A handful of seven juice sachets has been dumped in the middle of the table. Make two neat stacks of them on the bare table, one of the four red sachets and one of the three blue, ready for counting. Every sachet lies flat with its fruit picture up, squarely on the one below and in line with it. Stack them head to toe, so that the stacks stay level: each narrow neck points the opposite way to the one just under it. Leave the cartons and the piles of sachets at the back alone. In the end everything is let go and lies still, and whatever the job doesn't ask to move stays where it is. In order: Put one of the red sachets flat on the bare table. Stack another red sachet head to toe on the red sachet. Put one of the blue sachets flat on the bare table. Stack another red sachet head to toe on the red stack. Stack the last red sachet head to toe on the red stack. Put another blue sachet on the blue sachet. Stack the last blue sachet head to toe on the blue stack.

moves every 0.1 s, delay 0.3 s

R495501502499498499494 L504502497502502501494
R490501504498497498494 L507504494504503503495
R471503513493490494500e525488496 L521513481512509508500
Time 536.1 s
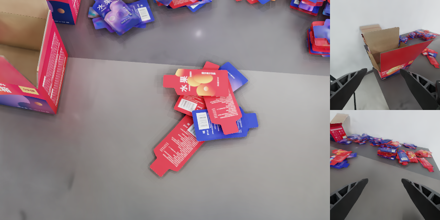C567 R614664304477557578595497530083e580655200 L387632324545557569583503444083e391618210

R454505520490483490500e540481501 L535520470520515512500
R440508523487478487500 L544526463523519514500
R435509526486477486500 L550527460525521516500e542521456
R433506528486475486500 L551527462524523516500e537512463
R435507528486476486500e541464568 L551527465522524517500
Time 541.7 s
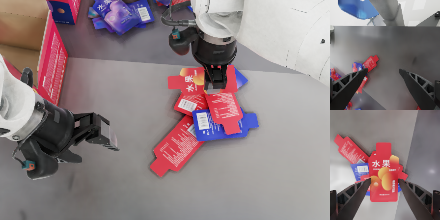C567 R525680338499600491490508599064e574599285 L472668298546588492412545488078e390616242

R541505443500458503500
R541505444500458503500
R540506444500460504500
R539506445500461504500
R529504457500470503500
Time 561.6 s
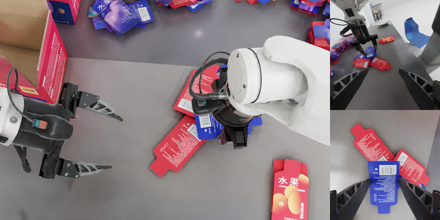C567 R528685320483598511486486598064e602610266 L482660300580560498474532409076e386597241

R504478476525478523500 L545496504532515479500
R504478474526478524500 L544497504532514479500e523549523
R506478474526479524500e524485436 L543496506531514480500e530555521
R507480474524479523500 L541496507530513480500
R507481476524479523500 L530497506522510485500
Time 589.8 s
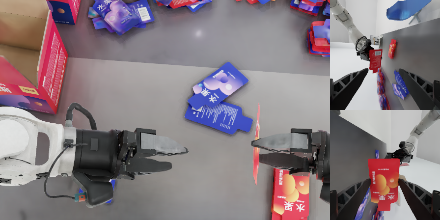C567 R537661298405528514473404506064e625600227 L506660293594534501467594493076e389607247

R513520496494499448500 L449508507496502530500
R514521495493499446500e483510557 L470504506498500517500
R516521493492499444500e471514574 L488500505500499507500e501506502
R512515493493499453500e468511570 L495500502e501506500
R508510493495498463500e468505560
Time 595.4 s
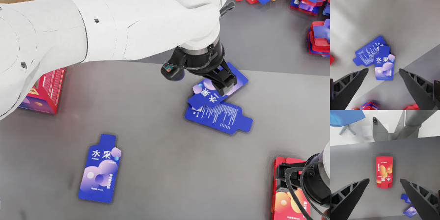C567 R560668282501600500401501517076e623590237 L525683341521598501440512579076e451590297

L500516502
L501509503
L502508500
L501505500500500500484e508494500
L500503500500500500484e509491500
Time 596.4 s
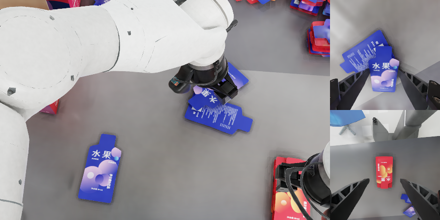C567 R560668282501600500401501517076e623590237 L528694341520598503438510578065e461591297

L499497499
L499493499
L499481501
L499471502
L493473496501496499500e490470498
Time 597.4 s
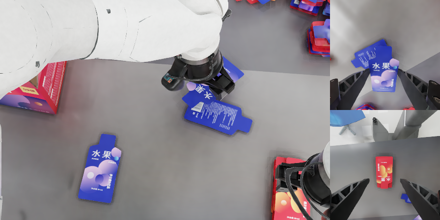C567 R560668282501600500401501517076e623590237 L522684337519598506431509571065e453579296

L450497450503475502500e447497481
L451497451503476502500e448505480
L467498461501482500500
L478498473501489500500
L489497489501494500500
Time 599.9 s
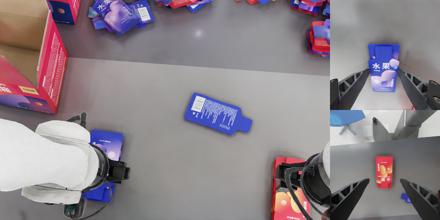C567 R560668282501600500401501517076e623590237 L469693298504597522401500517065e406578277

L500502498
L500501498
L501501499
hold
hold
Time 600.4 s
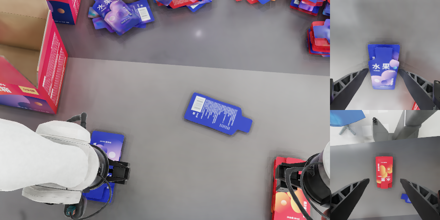C567 R560668282501600500401501517076e623590237 L469693298504597522401501517076e407578277

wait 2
R497502504500497500500 L500494500
R494503508500493500500 L500487499
R483508523499480500500 L499474498
R472512537499469500500 L499465496
R465516547500463501500 L500463498
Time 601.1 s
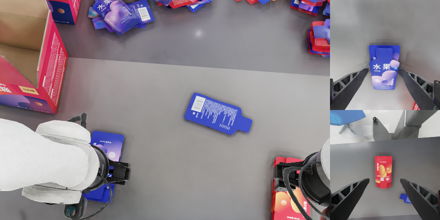C567 R560668282501600500401501515076e623590238 L469693298504598522401501517076e407578277

R463517551500460501500 L501465499e484496477
R462517552499459500500 L501473501e486500481
R462517553499458500500 L501480501
R468516556500456498500e424446550 L500489501
R467517562500449497500e414461546 L500496501
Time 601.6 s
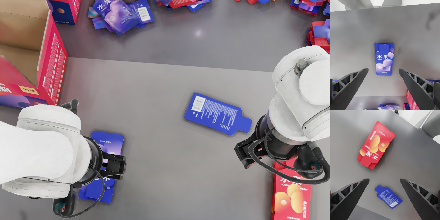C567 R545674301500600500409500458076e611592261 L469677296504598521401500516076e400572267

R474515554500454495500e418470538
R480513546499458494500e422474530
R492508532499469493500e441481520
R502503520499481493500e463488511
R506499510500495496500
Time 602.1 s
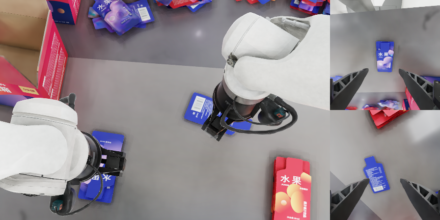C567 R527681320493600501439497421076e590579278 L469672296505598522401501517076e398572264

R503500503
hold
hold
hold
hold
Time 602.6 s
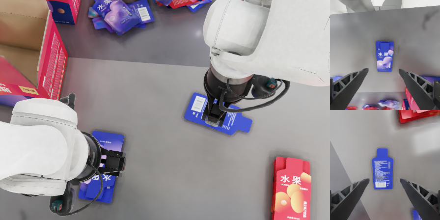C567 R526683327499600498463498407076e575574284 L469672296504597522401501517076e398572264

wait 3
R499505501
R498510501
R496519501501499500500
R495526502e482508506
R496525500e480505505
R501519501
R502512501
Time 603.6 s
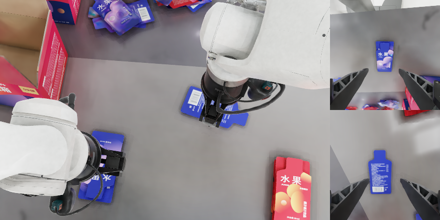C567 R524688329498600500463499407076e573577285 L469672296504597522401501517076e398572264

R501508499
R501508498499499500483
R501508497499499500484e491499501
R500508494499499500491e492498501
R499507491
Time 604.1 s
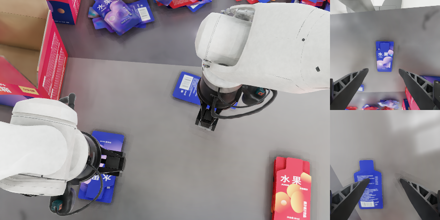C567 R523693330499600500463500407072e568579286 L469672296504597522401501517076e398572264

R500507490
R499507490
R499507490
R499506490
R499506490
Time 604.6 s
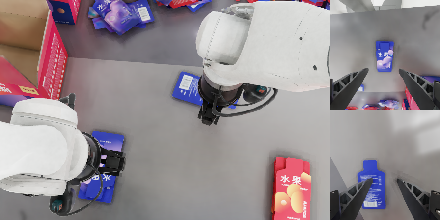C567 R524694332499600502464501407060e567578286 L469672296504597522401501517076e398572264

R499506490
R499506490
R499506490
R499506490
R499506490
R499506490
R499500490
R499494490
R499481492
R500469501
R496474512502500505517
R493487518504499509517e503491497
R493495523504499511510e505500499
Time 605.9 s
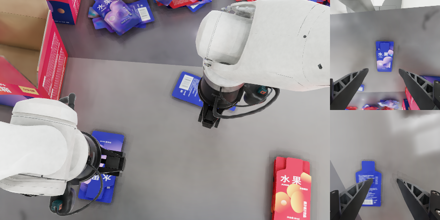C567 R524689329499600499465499407060e568576286 L469672296504597522401501517076e398572264

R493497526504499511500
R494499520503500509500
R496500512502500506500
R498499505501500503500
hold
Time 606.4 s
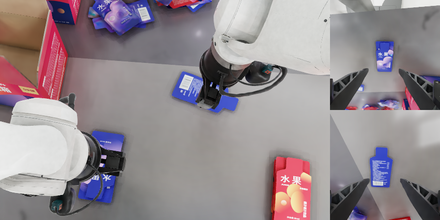C567 R520684339482598505467499406076e570573285 L469672296504597522401501517076e398572264

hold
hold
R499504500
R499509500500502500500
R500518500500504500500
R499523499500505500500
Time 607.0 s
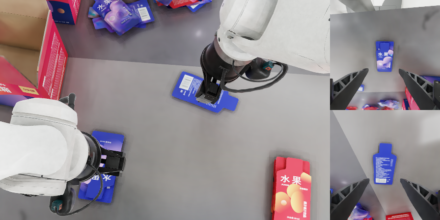C567 R519683341479597507467499406076e571575285 L469672296504597522401501517076e398572264

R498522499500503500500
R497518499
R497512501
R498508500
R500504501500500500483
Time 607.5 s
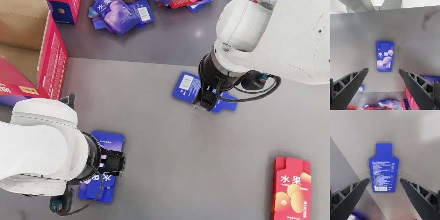C567 R519692341479597508462500408076e571581286 L469672296504597522401501517076e398572264

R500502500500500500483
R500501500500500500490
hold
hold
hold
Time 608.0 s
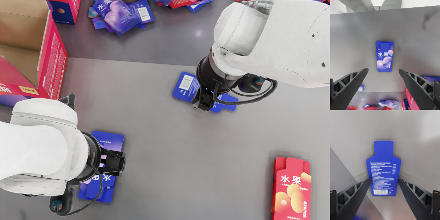C567 R518695341478597508462500408064e570583286 L469672296504597522401501517076e398572264

R500497500500500500506 L505499500499500497500
R500493499 L509497501497499494500
R501481499 L527491504491497482500
R503470501 L543486507486495472500
R504470498497504503500 L550482511483494467500
R506475494493508507500 L554481510480493465500
R512479487486516514500 L554481511480493464500e503524514
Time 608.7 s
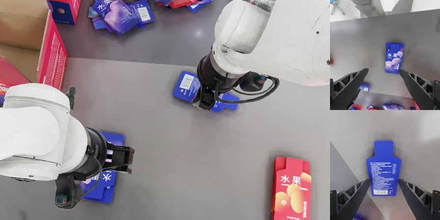C567 R518691341479597508462499408064e572580286 L478670296522597512403521514076e396574263

R515478482481523519500 L554482511480493464500e507530519
R518478479478526522500 L554482510479493463500
R517479476476527524500 L555482510479493463500
R519480476476527524500 L552484510479493465500
R518479475476527523500 L551484510480494466500
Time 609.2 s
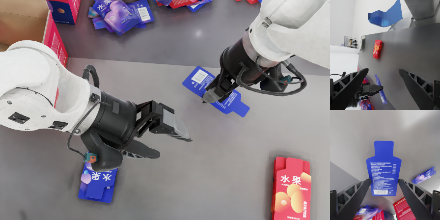C567 R523678334457590495443468424064e585577280 L508659299578561485437576485076e398585268

R517478475476527523500 L537489508486496475500e523544515
R518479476476527524500e541515461 L524495506490497484500e515535506
R519480475476527524500e538515457 L511497505495498492500
R518479475476527524500 L504499501
R518479475476526523500 L500499502
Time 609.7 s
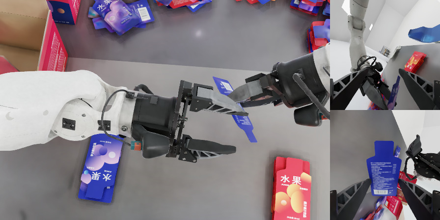C567 R532667322419558495444420480064e607583265 L532650302598504482488587453076e411602280

R519480475476526523500
R516481478479523521500
R513483480482520518500
R507488488490512511500
R502494494496505505500
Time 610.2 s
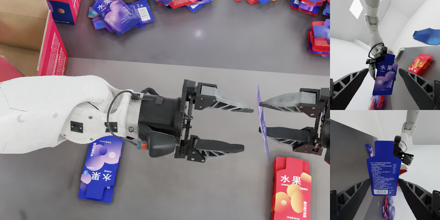C567 R541657312405524520483407533064e621588243 L534650302598500483491587451076e412606281

R500496499
hold
hold
hold
hold
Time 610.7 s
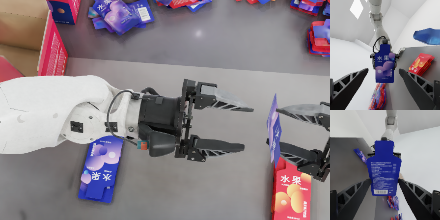C567 R544653306407512535507414550064e625590229 L534650302599500483492587450076e413606281

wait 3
L505499499
L510499497
L520498494499501499500
L526498492
L523499493
L517500495e509509503
L511500497e506508501
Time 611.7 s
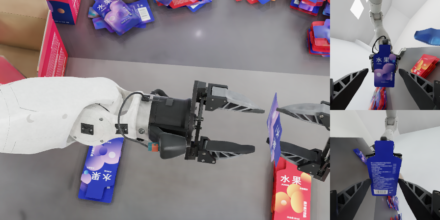C567 R544652306407512536508413550064e625590229 L538649301599499483492586450076e415607282

L507500498
L503501500500500499484
L502501499499500499484
L501500500499500500490
hold
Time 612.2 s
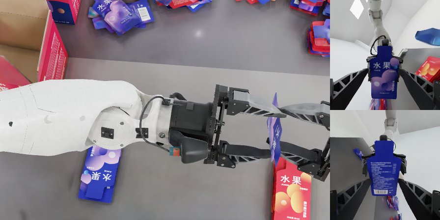C567 R544652306407512536508413550064e625590229 L546649299598498483493586450073e419610284

hold
hold
R500500500500500500514 L501499499500501500506
R501500500500500500513
R507500498500500500507 L499500500
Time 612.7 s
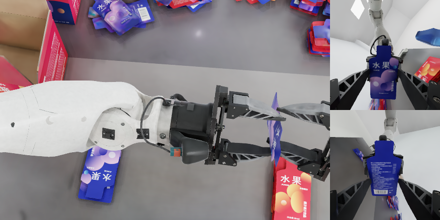C567 R544652306407512536508413550064e625590229 L546649299598498483493586449065e419610284

R513499496 L497501501
R523499492500500499500 L490501502
R530498489500499497500 L485501502500499501500
R525505489500496486500 L482505501494493503500
R515511488500493476500 L482508498488488505500
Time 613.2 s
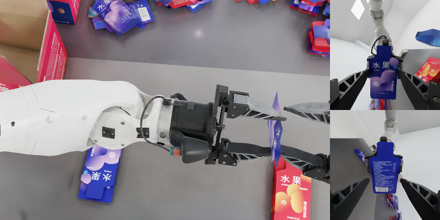C567 R548652304407512535507414550076e626591225 L545649299598497482493586449065e418610284

R508510486501490469500 L478512494479480509500
R507513485501488463500 L475513492474474511500
R506513484501486461500 L473514487472473511500e466498463
R505513483501486462500 L474513487471473511500e473501465
R503511486501489470500 L474513488471473511500
